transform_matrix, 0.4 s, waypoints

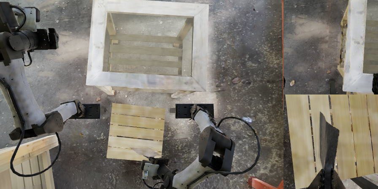R -244 -67 40, 29 44 -85, 95 -23 20, 8. L 276 352 315, 48 1 -88, 1 -100 0, 94. Camera 6 9 941, 9 -3 -100, 0 -100 3
right matrix: 0.107 0.952 0.287 -0.244 0.868 -0.230 0.439 -0.067 0.484 0.202 -0.851 0.040; gripper: 0.008
left matrix: 0.875 0.011 0.483 0.276 0.009 -1.000 0.007 0.352 0.483 -0.002 -0.875 0.315; gripper: 0.094

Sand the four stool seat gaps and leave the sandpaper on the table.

right matrix: 0.098 0.950 0.295 -0.251 0.873 -0.225 0.433 -0.068 0.478 0.215 -0.851 0.044; gripper: 0.000
left matrix: 0.875 0.011 0.484 0.276 0.009 -1.000 0.006 0.352 0.484 -0.001 -0.875 0.316
